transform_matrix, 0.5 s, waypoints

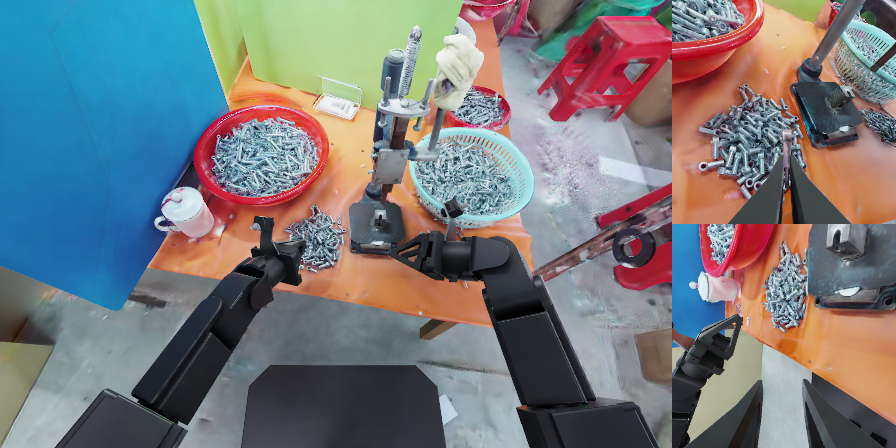R 446 -100 153, 30 74 -60, 4 -64 -76, 29. L 493 99 104, 74 -48 -47, -33 -87 37, 4. Base. Camera 217 24 674, 50 0 -87, 0 -100 0
right matrix: 0.952 0.041 0.305 0.446 -0.208 -0.645 0.736 -0.100 0.227 -0.763 -0.605 0.153; gripper: 0.029
left matrix: 0.582 -0.327 0.745 0.493 0.122 -0.870 -0.477 0.099 0.804 0.369 -0.466 0.104; gripper: 0.004
base: 0.000 0.000 0.000

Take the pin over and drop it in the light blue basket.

right matrix: 0.952 0.037 0.305 0.449 -0.211 -0.644 0.735 -0.085 0.223 -0.764 -0.605 0.138; gripper: 0.030
left matrix: 0.566 -0.492 0.661 0.461 0.133 -0.737 -0.662 0.036 0.814 0.463 -0.352 0.104; gripper: 0.000
